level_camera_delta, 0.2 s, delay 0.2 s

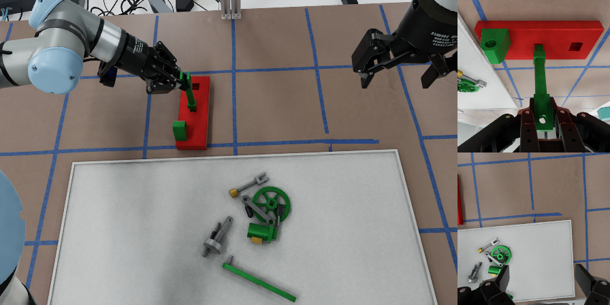R 239 429 303, 2 100 3, 100 -2 -5, 88. L -130 641 469, 71 71 -1, 2 0 100, 23. Camera 792, -3 91 41, 100 4 0

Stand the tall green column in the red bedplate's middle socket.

L500503499500500500477
